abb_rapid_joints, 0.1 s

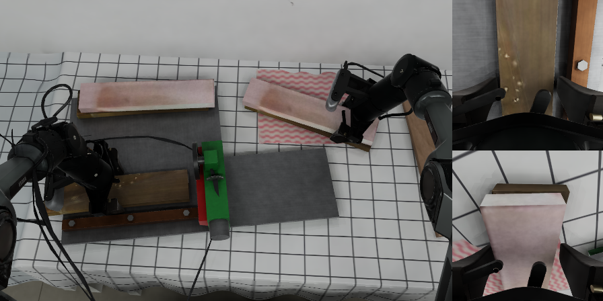R joints 3 130 -102 25 61 -84, 477 -197 28, 9 36 -93, -96 29 2, 78. L joints -5 97 -49 -17 45 -90, 281 254 42, 2 -20 -98, -98 -18 1, 74. Camera -12 -8 876, 43 6 -90, 8 -100 -2
T_ROB_R: MoveAbsJ [2.6,130.4,-102.5,25.3,60.6,-83.8], vmax, fine, tool0;
T_ROB_R: g_MoveTo 77.6;
T_ROB_L: MoveAbsJ [-4.8,97.4,-49.5,-17.4,45.1,-90.3], vmax, fine, tool0;
T_ROB_L: g_MoveTo 74.3;

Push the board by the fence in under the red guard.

T_ROB_R: MoveAbsJ [2.8,129.0,-104.6,24.6,63.5,-82.3], vmax, fine, tool0;
T_ROB_R: g_MoveTo 78.1;
T_ROB_L: MoveAbsJ [-4.7,95.8,-51.1,-16.2,48.0,-91.4], vmax, fine, tool0;
T_ROB_L: g_MoveTo 73.9;
